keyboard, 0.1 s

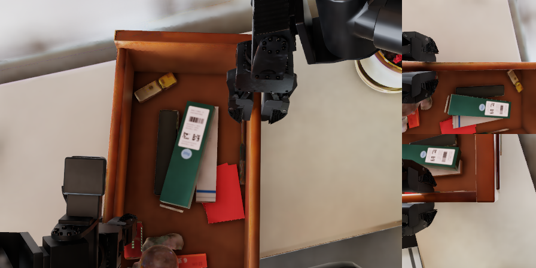R 89 838 256, 0 98 -21, 100 -1 -5, 16. L -142 837 85, 2 94 34, 100 0 -6, 16. Camera 976, 0 97 26, 100 0 0

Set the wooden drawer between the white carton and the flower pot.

R> d4 s4 e4 x16 L> a6 r1 w13 e4 x16
